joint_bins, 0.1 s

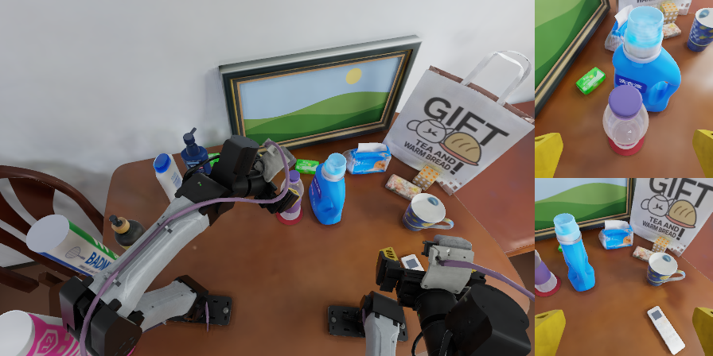R joints -18 22 78 -84 -7 -11, 74 -233 340, 87 -15 -46, -11 -99 12, 94. L joints -29 66 60 -34 17 12, 274 22 248, 51 -62 -60, -77 -64 1, 93. Camera -93 29 840, 53 4 -85, 8 -100 1

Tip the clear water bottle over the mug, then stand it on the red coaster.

128 128 128 128 128 128 255 128 128 128 128 128 128 254
